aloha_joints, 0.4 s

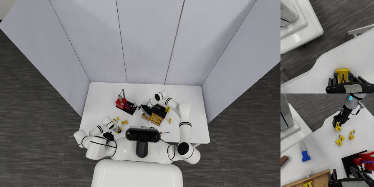R joints 75 98 -144 -46 105 57 253, 386 21 167, -1 40 -91, 61 73 32, 50. L joints -16 -95 133 91 -33 -66 -201, 244 231 16, 12 -6 -99, 40 92 0, 36. Camera -151 -2 1458, 48 3 -88, 7 -100 0
[-0.283, -1.659, 2.325, 1.593, -0.584, -1.151, -3.514, 0.59, 1.302, 1.711, -2.522, -0.810, 1.831, 1.000, 4.414, 0.81]

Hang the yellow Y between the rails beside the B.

[-0.283, -1.659, 2.325, 1.593, -0.584, -1.151, -3.514, 0.61, 1.289, 1.729, -2.510, -0.791, 1.851, 1.001, 4.426, 0.81]
